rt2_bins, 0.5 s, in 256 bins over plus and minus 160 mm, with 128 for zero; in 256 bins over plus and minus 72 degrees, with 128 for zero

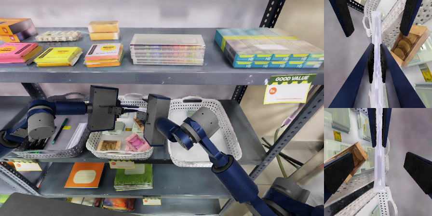R 554 149 130, 74 50 -46, 56 -6 83, 80. L 562 194 129, 60 -65 -46, -56 6 -83, 8. Base. Head 10 42. Camera 115 11 552, 74 11 -67, 15 -99 0

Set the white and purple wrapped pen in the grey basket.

0 124 125 132 128 128 128 0 129 131 129 128 128 128 255 128 128 128 128 128
